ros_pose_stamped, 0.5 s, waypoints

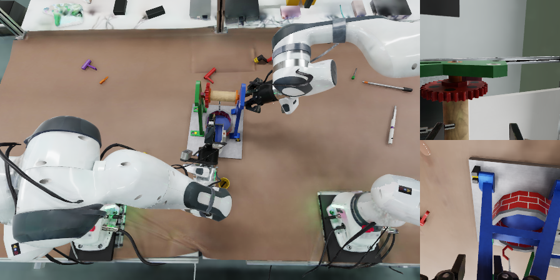R 419 -88 181, 22 60 -77, -97 10 -20, 30. L 315 34 248, 93 -12 35, -34 3 94, 64. Camera -10 28 930, 33 2 -94, 0 -100 -3
right_pose: {position: {x: 0.4191, y: -0.0880, z: 0.1812}, orientation: {x: -0.655, y: 0.677, z: 0.146, w: 0.303}}
right_gripper: {position: 0.0297}
left_pose: {position: {x: 0.3154, y: 0.0344, z: 0.2476}, orientation: {x: 0.431, y: 0.376, z: 0.545, w: 0.613}}
left_gripper: {position: 0.0639}

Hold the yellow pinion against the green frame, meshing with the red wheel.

right_pose: {position: {x: 0.4149, y: -0.0876, z: 0.1819}, orientation: {x: -0.658, y: 0.675, z: 0.144, w: 0.302}}
right_gripper: {position: 0.0302}
left_pose: {position: {x: 0.3149, y: 0.0344, z: 0.2470}, orientation: {x: 0.433, y: 0.376, z: 0.544, w: 0.613}}
left_gripper: {position: 0.0633}
